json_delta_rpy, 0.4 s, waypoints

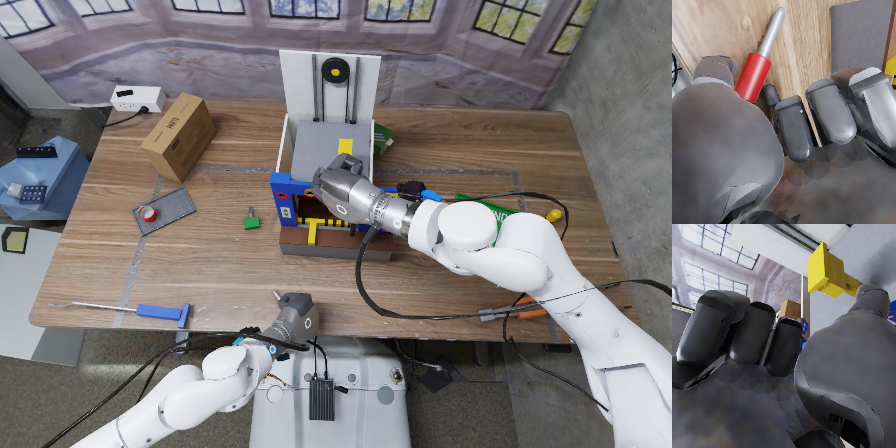R 543 -8 312, 93 1 -37, -6 -98 -18, 63, tips -62 -122 240, -59 -198 240, -21 -141 139, -5 -146 136, 10 -156 126. L 338 104 14, 48 38 -79, 61 -79 0, 38, tips -48 139 229, -48 187 228, -19 147 133, 2 149 132, 19 156 121. Camera 150 12 880, 44 -1 -90, 1 -100 2

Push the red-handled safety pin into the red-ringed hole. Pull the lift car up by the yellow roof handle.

{"right": {"position": {"x": 40.8, "y": -0.1, "z": -12.8}, "grip": 0.70, "thumb": {"thumb_x": 0.0, "thumb_y": -0.1, "thumb_z": 0.0}, "index": {"index_x": 0.1, "index_y": 0.2, "index_z": 0.0}}, "left": {"position": {"x": 0.3, "y": 0.0, "z": 0.4}, "rotation": {"roll": 0.0, "pitch": -0.1, "yaw": -0.1}, "grip": 0.42, "thumb": {"thumb_x": 0.2, "thumb_y": 0.5, "thumb_z": -0.1}, "index": {"index_x": 0.3, "index_y": -0.7, "index_z": -0.2}}}
